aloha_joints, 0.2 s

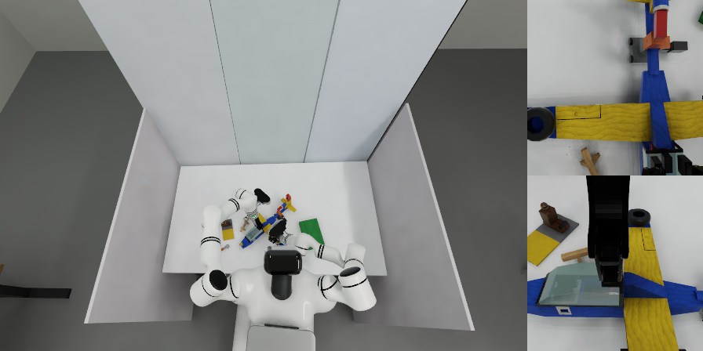R joints 28 112 -146 -87 10 53 36, 305 10 68, 37 33 -87, 66 -75 0, 48. L joints -71 -97 155 46 82 62 191, 343 98 100, -13 -12 -98, -74 -65 18, 23. Camera -90 41 1522, 46 2 -89, 0 -100 -2
[-1.247, -1.696, 2.702, 0.802, 1.425, 1.076, 3.338, 0.37, 0.482, 1.962, -2.548, -1.515, 0.182, 0.928, 0.628, 0.77]

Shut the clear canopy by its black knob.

[-1.258, -1.666, 2.696, 0.834, 1.420, 1.094, 3.324, 0.39, 0.482, 1.962, -2.548, -1.515, 0.182, 0.928, 0.628, 0.06]
